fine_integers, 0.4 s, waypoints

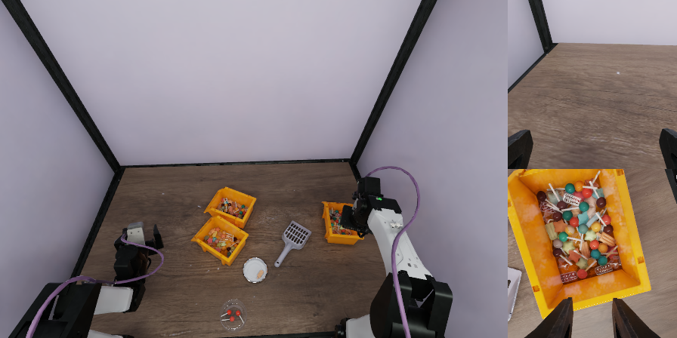R 330 -397 139, 32 -14 -94, -39 -92 1, 27. L 361 331 97, 95 21 -23, 20 -98 -5, 87. Camera -55 -30 873, 66 -5 -75, -5 -100 1
32966,-39663,13949,29576,-5982,5317,2666,36076,33107,9746,-23362,-1925,-18345,8741

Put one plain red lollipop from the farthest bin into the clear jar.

35023,-39470,14604,29952,-3753,6622,2644,36072,33136,9748,-23352,-1921,-18335,8760
